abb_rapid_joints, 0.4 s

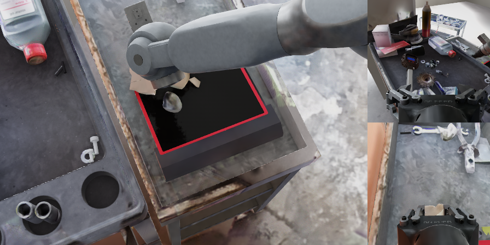R joints -164 -86 81 71 140 -8 44, 597 8 -148, 48 1 -88, 19 -98 9, 36. L joints 143 -53 -112 -121 -53 35 52, 291 455 174, 73 -33 -59, -38 -92 5, 102. Camera 79 25 865, 31 -6 -95, -18 -98 0
T_ROB_R: MoveAbsJ [-164.2,-86.1,81.1,70.7,140.4,-7.7,43.6], vmax, fine, tool0;
T_ROB_R: g_MoveTo 35.9;
T_ROB_L: MoveAbsJ [143.3,-53.4,-112.1,-121.4,-53.2,34.6,52.4], vmax, fine, tool0;
T_ROB_L: g_MoveTo 101.8;

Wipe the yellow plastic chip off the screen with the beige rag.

T_ROB_R: MoveAbsJ [-164.2,-87.4,80.9,67.5,141.7,-10.2,42.0], vmax, fine, tool0;
T_ROB_R: g_MoveTo 0.0;
